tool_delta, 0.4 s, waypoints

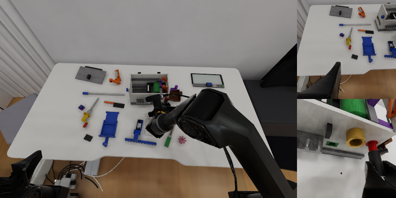R 87 624 366, 27 59 76, 91 -42 0, 18. L -305 344 72, 3 65 76, 100 2 -5, 100. Camera 684, 0 84 54, 100 0 0

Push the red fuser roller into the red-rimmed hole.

R507501509499501499482 L500500500500500500500
